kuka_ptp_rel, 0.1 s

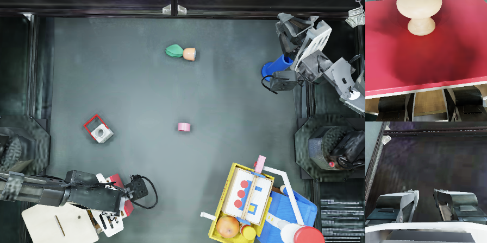R joints -42 -35 55 69 -15 -155, 281 -241 262, 80 53 -26, 21 15 97, 22. L joints -18 11 25 -21 71 -33, -162 219 54, -23 37 -90, -91 -42 6, 23. Camera -7 3 835, 11 -4 -99, -1 -100 4

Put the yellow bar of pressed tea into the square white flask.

R: GRIP(21.8)
L: PTP_REL {A1 -0.01, A2 0.10, A3 0.04, A4 -0.02, A5 -0.13, A6 0.05}
L: GRIP(23.7)
